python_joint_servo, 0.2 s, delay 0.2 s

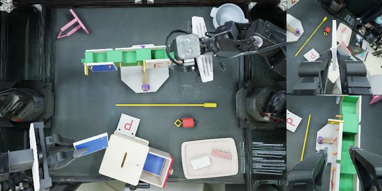R joints -30 -16 13 27 56 -48, 125 -76 310, -5 68 -73, 98 17 9, 32. L joints -41 -32 23 39 60 94, -105 149 357, 2 -79 -61, -80 -38 46, 7. Camera 4 -9 862, 4 1 -100, 0 -100 -1
right.servo_j([-0.525, -0.274, 0.220, 0.477, 0.982, -0.845])
right.gripper.move(0.032)
left.servo_j([-0.709, -0.561, 0.410, 0.675, 1.055, 1.641])
left.gripper.move(0.007)

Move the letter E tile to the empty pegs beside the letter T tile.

right.servo_j([-0.542, -0.223, 0.263, 0.555, 0.900, -0.760])
left.servo_j([-0.707, -0.560, 0.428, 0.676, 1.059, 1.655])
left.gripper.move(0.000)
